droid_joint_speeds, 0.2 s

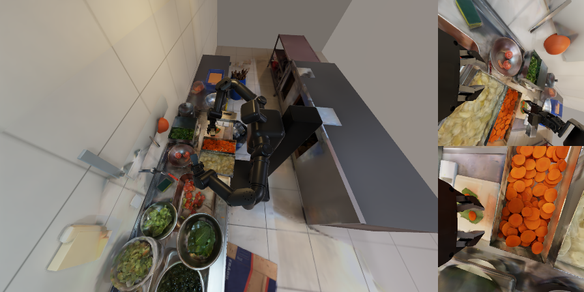R joints 67 -149 -38 -118 -56 46 19, 396 -198 87, 10 -6 -99, 98 20 9, 50. L joints 74 102 63 -115 64 27 -32, 448 240 231, 30 -64 -71, -91 -43 0, 49. Camera 239 648 1185, 4 -53 -85, -99 -10 1

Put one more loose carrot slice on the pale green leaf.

[-0.21, -0.37, 0.37, -0.19, 1.03, -0.64, 0.29, 0.53, 0.00, 0.00, 0.00, 0.00, 0.00, 0.00, 0.00, 0.53]
